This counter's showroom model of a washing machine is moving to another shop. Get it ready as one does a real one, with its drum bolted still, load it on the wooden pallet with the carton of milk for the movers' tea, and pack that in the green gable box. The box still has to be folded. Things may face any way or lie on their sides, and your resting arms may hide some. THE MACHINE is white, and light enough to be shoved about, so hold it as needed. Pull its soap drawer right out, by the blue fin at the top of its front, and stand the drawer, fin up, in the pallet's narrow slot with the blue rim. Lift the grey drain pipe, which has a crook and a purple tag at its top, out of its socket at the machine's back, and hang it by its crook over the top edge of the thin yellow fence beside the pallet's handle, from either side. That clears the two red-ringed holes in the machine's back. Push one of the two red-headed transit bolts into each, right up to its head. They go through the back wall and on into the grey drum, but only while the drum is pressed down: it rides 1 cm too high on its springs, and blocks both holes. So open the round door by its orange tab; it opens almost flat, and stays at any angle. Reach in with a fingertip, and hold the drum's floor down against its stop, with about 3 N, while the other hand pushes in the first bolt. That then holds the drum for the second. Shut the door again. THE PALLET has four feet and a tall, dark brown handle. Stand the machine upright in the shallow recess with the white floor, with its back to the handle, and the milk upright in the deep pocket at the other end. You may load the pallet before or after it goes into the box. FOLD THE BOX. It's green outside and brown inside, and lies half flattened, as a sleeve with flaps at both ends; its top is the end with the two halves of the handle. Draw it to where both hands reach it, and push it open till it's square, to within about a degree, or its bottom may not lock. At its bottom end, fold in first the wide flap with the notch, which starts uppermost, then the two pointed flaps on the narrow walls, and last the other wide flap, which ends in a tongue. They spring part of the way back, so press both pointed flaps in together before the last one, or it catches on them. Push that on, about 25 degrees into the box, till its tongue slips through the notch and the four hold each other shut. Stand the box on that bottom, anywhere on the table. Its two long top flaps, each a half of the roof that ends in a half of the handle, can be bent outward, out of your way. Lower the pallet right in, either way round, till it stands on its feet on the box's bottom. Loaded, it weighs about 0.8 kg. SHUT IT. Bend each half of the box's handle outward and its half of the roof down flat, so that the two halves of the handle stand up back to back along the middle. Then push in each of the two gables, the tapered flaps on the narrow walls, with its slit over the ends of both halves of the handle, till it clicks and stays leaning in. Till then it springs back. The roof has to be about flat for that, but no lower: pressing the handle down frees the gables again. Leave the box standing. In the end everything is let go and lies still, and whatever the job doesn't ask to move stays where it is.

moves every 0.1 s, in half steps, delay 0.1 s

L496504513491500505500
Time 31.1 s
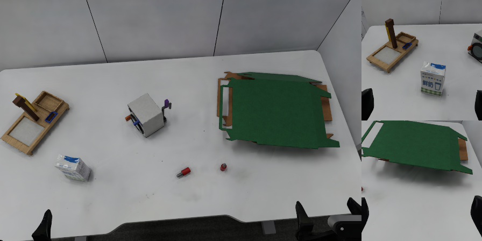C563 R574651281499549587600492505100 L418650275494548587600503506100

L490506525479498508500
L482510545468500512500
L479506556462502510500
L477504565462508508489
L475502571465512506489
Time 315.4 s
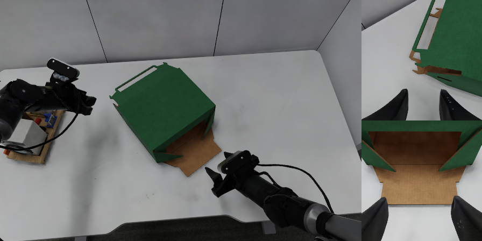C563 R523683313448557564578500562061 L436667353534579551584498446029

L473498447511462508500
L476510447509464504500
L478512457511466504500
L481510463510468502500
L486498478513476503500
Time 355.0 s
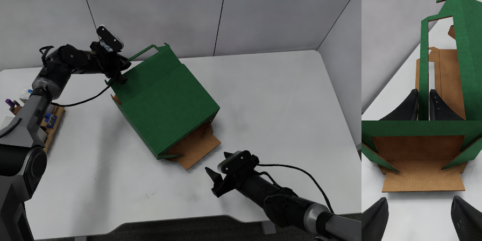C563 R523683313448557564578500563061 L459670386548570552562514423009

L486566516484504490492
L487564514484504490492
L488560511487504491492
L490550507487504493492
L495540503490506494492
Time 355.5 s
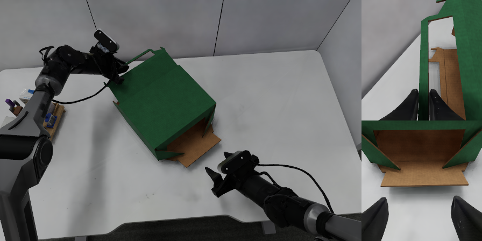C563 R523683313448557564578500563061 L456679390551572548564506423009

L499528498493506495492
L502520495494506496492
L501518493494504496492
L499516494494504496492
L499516494495504498492
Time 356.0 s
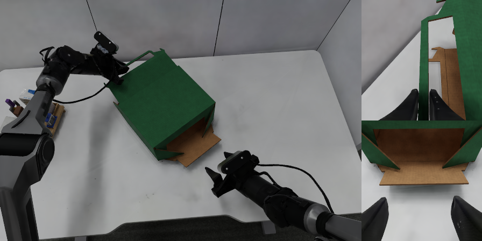C563 R523683313448557564578500563061 L456681391553571546563504422009

L501516493495504498492
L501516493495504498492
L501518493495504498492
L501518493495504498492
L499518494495504498492
L499516494495504498492
L499516494495504498492
L499516494495504498492
L499518494495504498514
L499518494495504498514
L501514493495504498510
L500512496
L500512496
L497514495
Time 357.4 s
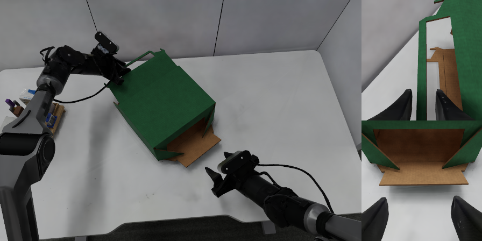C563 R523683313448557564578500563061 L456681391554571545562503422021

L499494494
L499472494
L512456480494500501505
L526452467493500504500
L556464442492500506511
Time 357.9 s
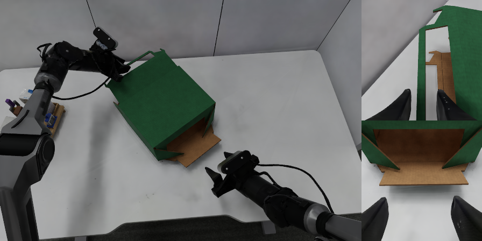C563 R523683313448557564578500563061 L457675390553572545563502423025

L588480422489502510509
L606498408488502511513
L609504409488502513509
L594506416490500512512
L584508423492498511509
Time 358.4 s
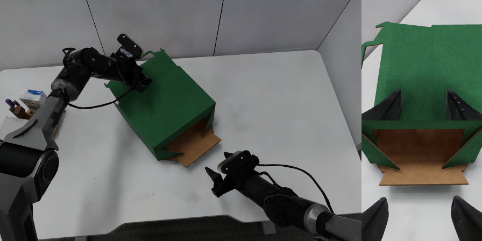C563 R523683313448557564578500563061 L478671373548578539562501421046

L552526451495498507500
L523544475496498505500
L504546491
L495540498
L496534500
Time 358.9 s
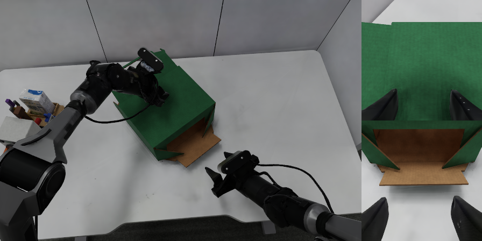C563 R523683313448557564578500563061 L485675366546580538563502422050

L496530500
L495528498
L496524497
L496522497
L496522497
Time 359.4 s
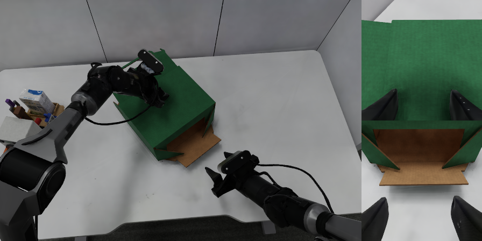C563 R523683313448557564578500563061 L485677367546580539563502422050

L495522498
L495522498
L496522497
L496520497
L496520497
L494522496
L495522498
L496520497
L496520497
L496520497
L496514497
L497510499
L497508499
L496508497
L496508497
L496508497
L496508497
L496508497
L499506498
L499504498
hold
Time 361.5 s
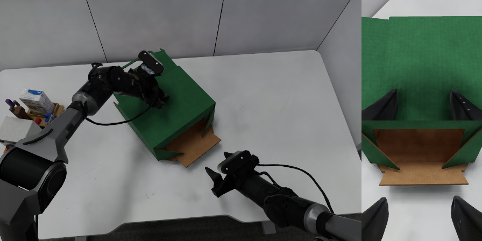C563 R523683313448557564578500563061 L485678366546581537562501422050

hold
R494504510499500498509 L498502501
R488508520496500497509
R478510536495500496519 L498504501
R473512545494500496515 L500506500
